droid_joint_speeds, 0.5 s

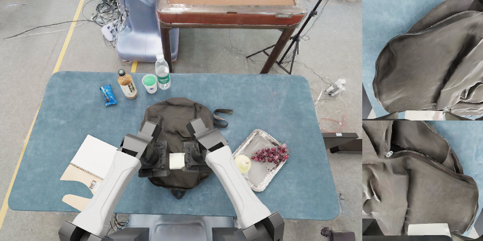R joints 24 116 108 -79 -11 113, 352 -15 136, -3 19 -98, -100 -2 2, 55. L joints -22 112 102 -76 11 -113, 346 33 139, -1 -20 -98, 100 1 -1, 74. Camera 200 -17 885, 39 1 -92, -1 -100 -1

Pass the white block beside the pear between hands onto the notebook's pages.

[0.00, 0.00, 0.00, 0.00, 0.00, 0.00, 0.45, -0.02, 0.01, 0.00, 0.01, 0.00, -0.02, 0.00]
